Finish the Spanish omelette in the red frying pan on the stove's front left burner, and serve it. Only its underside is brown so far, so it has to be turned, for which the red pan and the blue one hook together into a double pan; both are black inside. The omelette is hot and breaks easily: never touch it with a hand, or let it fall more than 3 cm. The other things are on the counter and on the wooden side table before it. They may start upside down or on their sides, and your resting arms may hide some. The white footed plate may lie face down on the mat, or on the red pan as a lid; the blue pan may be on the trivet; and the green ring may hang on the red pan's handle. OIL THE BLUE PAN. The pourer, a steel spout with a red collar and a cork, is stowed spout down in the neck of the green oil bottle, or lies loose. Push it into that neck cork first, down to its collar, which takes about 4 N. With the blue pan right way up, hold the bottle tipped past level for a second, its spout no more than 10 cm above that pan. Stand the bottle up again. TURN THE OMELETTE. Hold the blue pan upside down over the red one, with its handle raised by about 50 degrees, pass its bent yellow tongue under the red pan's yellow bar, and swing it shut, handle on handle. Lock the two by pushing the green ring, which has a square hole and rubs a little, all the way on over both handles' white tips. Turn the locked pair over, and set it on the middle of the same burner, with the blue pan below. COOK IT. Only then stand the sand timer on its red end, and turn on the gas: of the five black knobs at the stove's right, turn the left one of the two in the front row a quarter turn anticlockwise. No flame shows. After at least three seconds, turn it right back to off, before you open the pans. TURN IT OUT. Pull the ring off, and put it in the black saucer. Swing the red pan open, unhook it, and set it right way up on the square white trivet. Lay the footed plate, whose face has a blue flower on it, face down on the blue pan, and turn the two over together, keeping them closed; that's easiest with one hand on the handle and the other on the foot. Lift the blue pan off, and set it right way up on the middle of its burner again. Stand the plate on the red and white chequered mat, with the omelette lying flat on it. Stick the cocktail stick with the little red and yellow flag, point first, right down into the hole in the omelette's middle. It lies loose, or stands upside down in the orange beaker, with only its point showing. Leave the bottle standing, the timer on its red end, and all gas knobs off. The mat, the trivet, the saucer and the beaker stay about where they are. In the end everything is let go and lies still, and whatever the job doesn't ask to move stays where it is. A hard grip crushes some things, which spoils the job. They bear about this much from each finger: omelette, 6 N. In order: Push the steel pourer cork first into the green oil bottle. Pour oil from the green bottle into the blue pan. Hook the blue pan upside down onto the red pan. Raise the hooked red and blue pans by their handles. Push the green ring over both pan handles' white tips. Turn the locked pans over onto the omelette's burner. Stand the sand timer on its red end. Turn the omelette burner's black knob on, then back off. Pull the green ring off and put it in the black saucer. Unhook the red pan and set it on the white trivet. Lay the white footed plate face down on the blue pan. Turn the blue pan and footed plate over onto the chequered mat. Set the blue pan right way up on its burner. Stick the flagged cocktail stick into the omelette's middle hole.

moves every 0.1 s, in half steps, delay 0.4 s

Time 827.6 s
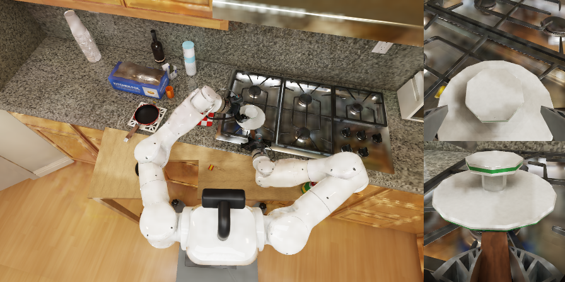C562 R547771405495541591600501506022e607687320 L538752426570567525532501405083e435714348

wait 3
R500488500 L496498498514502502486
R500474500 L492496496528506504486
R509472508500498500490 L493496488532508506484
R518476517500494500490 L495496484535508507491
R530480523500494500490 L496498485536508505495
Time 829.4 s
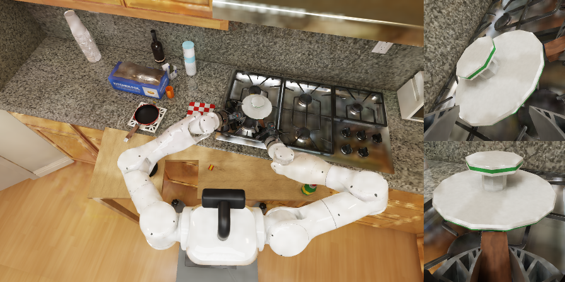C562 R557757415484542589598501517022e616685302 L534748425568545558518566427060e418720340

R510484507 L499508496512502503500
R510488507500498500490 L500504497511502502500
R510490507 L499508496511502502500
R509492506 L500506497508502501500
R504496502 L501506494518504504495
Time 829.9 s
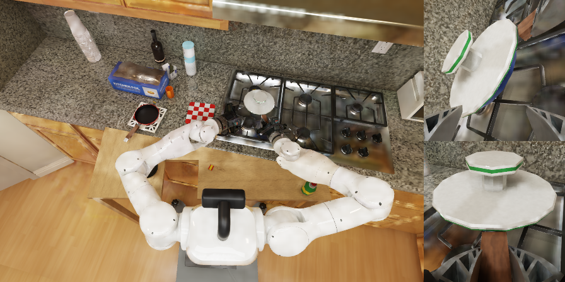C562 R560752417482541589598501519022e618685297 L534748424569537562514578439057e415722338

L499502498529506506495
L500512493532506506495
L500510493535506507500
L501512492533506508500
L499510496532506506500
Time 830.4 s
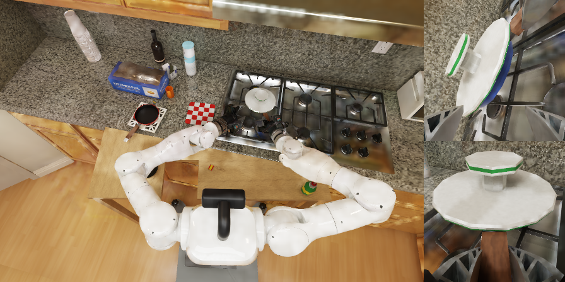C562 R561750418481541589598500520022e618685296 L534747424570528566510587452053e414723336

L498510497532506506500
L496512498535506507500
L498510497529504506500e502522493
L498512497524504505500e505522494
L499504498511502502500
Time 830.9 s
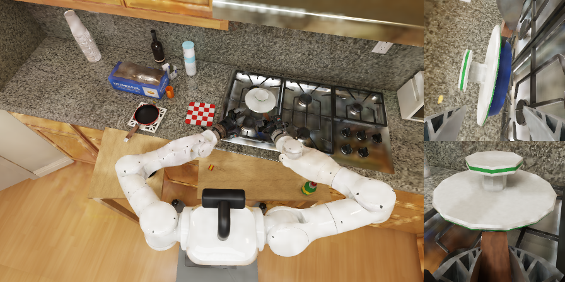C562 R561751418481541589598501520022e618685296 L535747423573509568503599483051e413726335

L497508502
L500504500
hold
hold
hold
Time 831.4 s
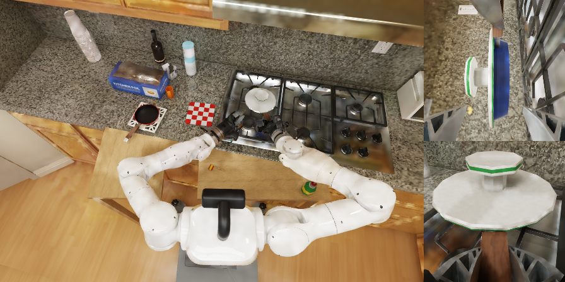C562 R561751418482541589598500520022e618685296 L534748423575500567499600501051e415729335

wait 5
L522502519
L541504539
L544500549
L533496550
L525496541
L521496534
L519496528503500500500
L515496524
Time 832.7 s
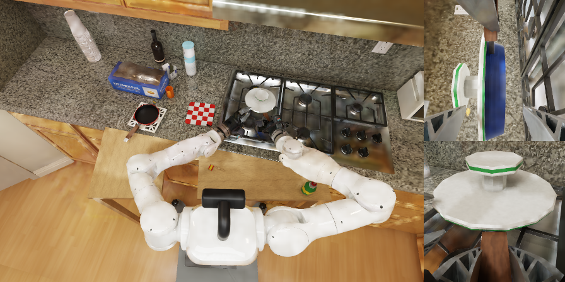C562 R561751418482541589598500520022e618685296 L544750430575501566499600500051e423730339

L510494520
L506494515
L507492512
L508492514
L508492514
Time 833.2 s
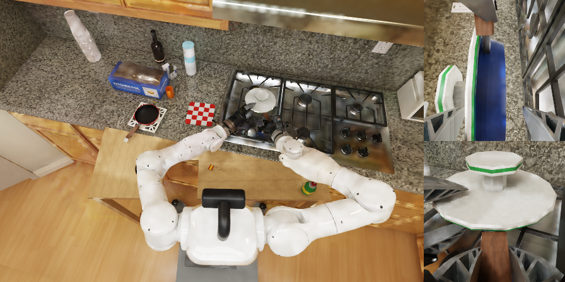C562 R561751418482541589598500520022e618685296 L549750435575501566499600500051e431731342

L508492514
L503492510
L499492506502500499460
L498494504502498499460
L500494503500498500463
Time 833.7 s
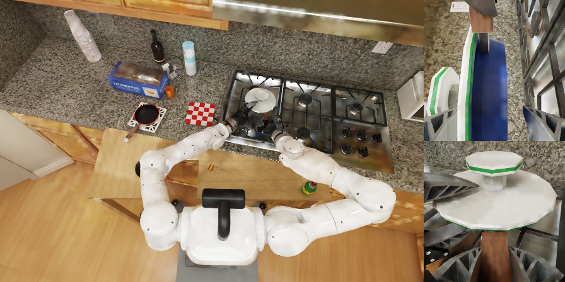C562 R561751418482541589598500520022e618685296 L552750438575501566499600500051e434731343

L498498501501500502474
L498498501501500502474
L498498501500500500474
hold
hold
